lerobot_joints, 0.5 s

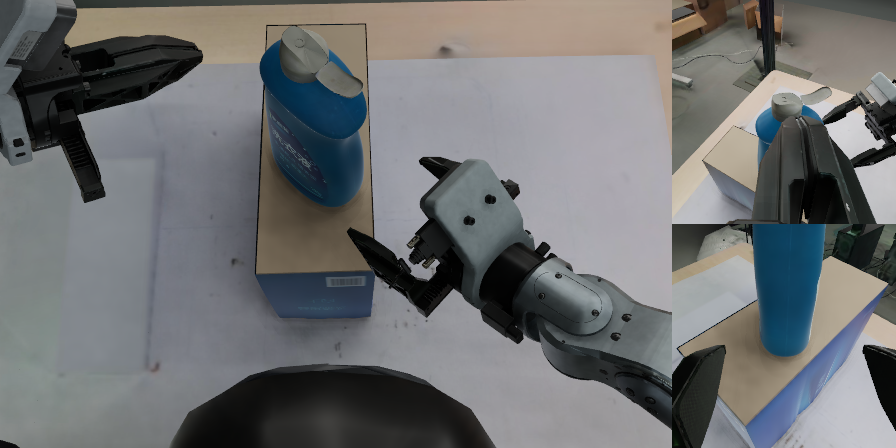R joints -39 -58 25 -36 69 36 -8, 299 -32 235, 64 67 -38, 72 -69 0, 76. L joints -78 78 -14 -2 -76 59 -43, 315 103 409, 45 -85 -29, -88 -47 0, 0. Camera 80 10 784, 34 1 -94, 2 -100 0
{"right_j1.pos": -39.0, "right_j2.pos": -58.1, "right_j3.pos": 25.0, "right_j4.pos": -35.9, "right_j5.pos": 68.7, "right_j6.pos": 35.9, "right_j7.pos": -8.2, "right_grip.pos": 93, "left_j1.pos": -77.9, "left_j2.pos": 77.8, "left_j3.pos": -14.4, "left_j4.pos": -2.3, "left_j5.pos": -76.3, "left_j6.pos": 59.1, "left_j7.pos": -43.3, "left_grip.pos": 0}

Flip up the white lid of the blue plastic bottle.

{"right_j1.pos": -37.0, "right_j2.pos": -59.6, "right_j3.pos": 22.7, "right_j4.pos": -37.6, "right_j5.pos": 68.8, "right_j6.pos": 33.5, "right_j7.pos": -7.2, "right_grip.pos": 95, "left_j1.pos": -77.9, "left_j2.pos": 77.8, "left_j3.pos": -14.4, "left_j4.pos": -2.3, "left_j5.pos": -76.3, "left_j6.pos": 59.1, "left_j7.pos": -43.3, "left_grip.pos": 0}
